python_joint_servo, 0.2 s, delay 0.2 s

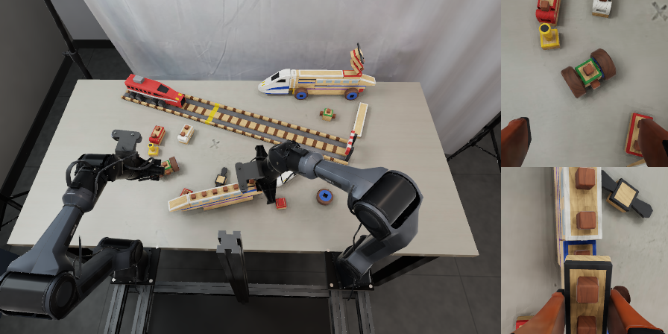R joints 38 91 -52 11 37 -68, 224 -42 105, 19 29 -94, 94 22 26, 31. L joints -6 56 -36 -3 46 5, 230 275 165, 50 -6 -86, -11 -99 0, 82. Camera -192 -49 903, 50 3 -86, 3 -100 -2
right.servo_j([0.655, 1.592, -0.913, 0.196, 0.647, -1.182])
right.gripper.move(0.031)
left.servo_j([-0.096, 0.978, -0.629, -0.058, 0.797, 0.083])
left.gripper.move(0.082)

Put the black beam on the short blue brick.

right.servo_j([0.661, 1.610, -0.904, 0.216, 0.637, -1.203])
right.gripper.move(0.018)
left.servo_j([-0.095, 0.978, -0.629, -0.057, 0.798, 0.083])
left.gripper.move(0.084)
